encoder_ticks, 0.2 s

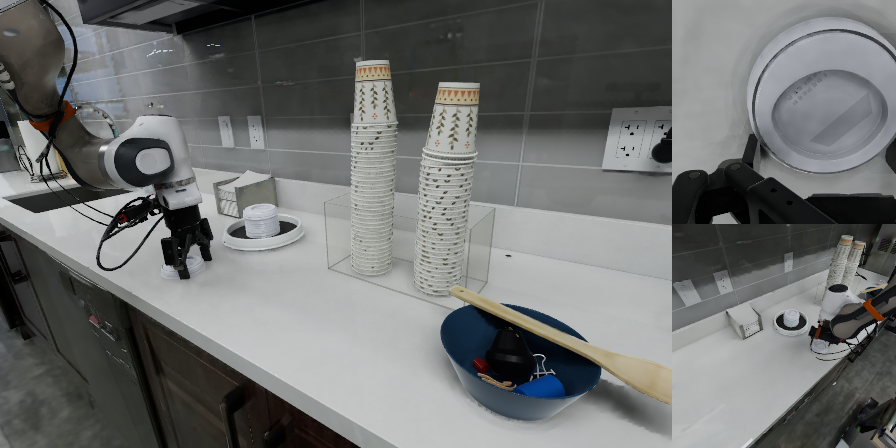R joints 39 19 -22 -132 6 151 78, 510 139 0, 1 -5 -100, 90 44 -1, 88. Camera 130 -571 358, 75 57 -34, 59 -80 -5
2486,2266,1798,548,2111,3767,2931,88

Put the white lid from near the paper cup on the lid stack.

2485,2260,1806,525,2124,3789,2927,88
